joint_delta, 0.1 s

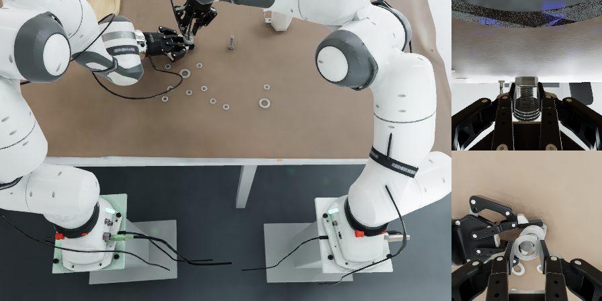R joints 21 40 21 -77 7 121 14, 559 106 77, -13 33 -94, 31 -88 -35, 34. L joints -10 18 -10 -131 -112 134 -29, 558 111 21, 38 -83 -41, 91 41 1, 31. Camera -219 6 985, 37 -2 -93, 0 -100 2

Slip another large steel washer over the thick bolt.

R506503498493497517505466 L499507500502505503498469
